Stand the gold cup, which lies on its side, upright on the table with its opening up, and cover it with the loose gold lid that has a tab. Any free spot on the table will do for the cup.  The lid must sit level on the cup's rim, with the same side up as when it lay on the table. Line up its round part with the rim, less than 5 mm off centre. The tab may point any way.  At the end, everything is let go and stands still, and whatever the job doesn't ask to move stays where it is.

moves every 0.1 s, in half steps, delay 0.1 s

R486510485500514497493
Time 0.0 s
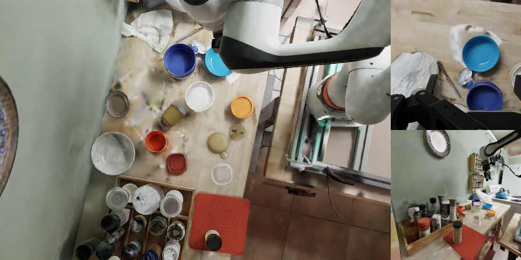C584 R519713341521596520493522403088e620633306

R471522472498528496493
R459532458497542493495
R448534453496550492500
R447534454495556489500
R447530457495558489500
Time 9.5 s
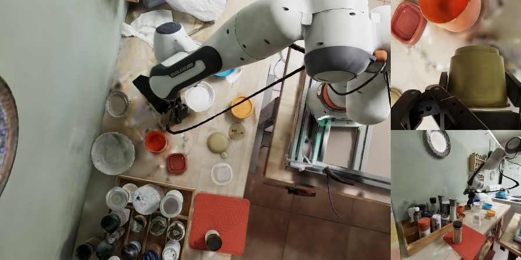C584 R479789292499584445442544569067e563650315

R486426537540474496490
R484426533545472496490
R482436532548472495490
R480444535550472496490
R478452538550472496490
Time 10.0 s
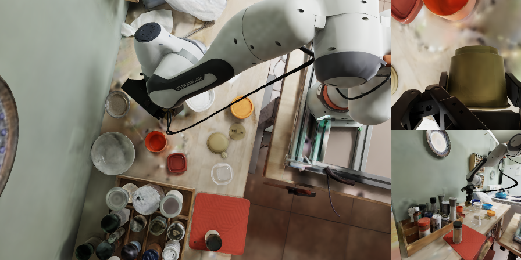C584 R477780299509594466429530564067e566647312

R475456541550474496490
R474460543550474496490
R470464542550474499490
R466468540550472499490
R463474538550472499490
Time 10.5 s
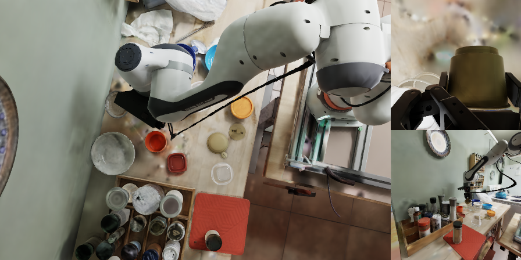C584 R474775306516599496417515554067e566647308

R460478538550472499490
R458478538549472501490
R455480539550472502490
R455480539550472502490
R453480538550470502490
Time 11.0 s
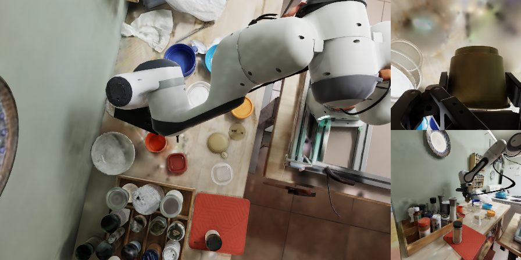C584 R470773313516595527408505538067e563650304

R452482537549470503490
R450484535549470503490
R450484535548470505490
R450486535548468505490
R448488534548468505490
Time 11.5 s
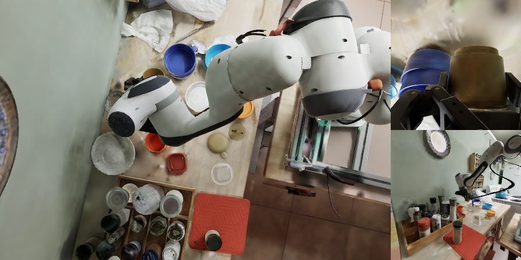C584 R465773322510583555402500518067e559654299

R448492531548468505490
R446496530548466505490
R445502529547466507490
R445508529547466507490
R444520526541470508490
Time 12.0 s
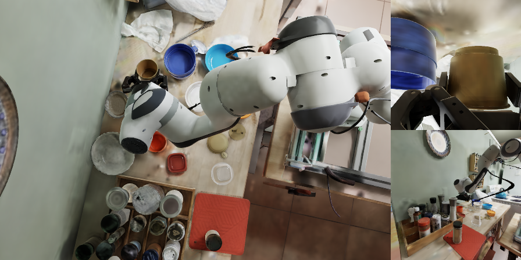C584 R460776330498564577400501497067e554659293

R445528522533474509490
R451520509523480509490
R454520502513486509490
R459518492506490512490
R461516489503492512490
